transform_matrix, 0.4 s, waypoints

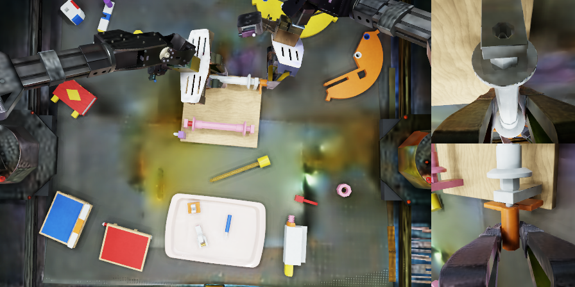R 168 -118 49, -59 28 -75, 77 -6 -63, 14. L 173 -12 44, -5 -49 -87, 99 -11 0, 15. Camera -6 -4 846, 4 1 -100, 1 -100 -1
right matrix: 0.221 0.774 -0.593 0.168 0.958 -0.057 0.282 -0.118 0.185 -0.631 -0.754 0.049; gripper: 0.014
left matrix: 0.100 0.994 -0.053 0.173 0.863 -0.113 -0.492 -0.012 -0.495 0.004 -0.869 0.044; gripper: 0.015

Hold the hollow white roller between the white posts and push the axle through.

right matrix: 0.222 0.781 -0.584 0.166 0.957 -0.060 0.283 -0.114 0.185 -0.622 -0.761 0.049; gripper: 0.000
left matrix: 0.104 0.993 -0.053 0.174 0.863 -0.116 -0.491 -0.012 -0.494 0.006 -0.869 0.044; gripper: 0.000
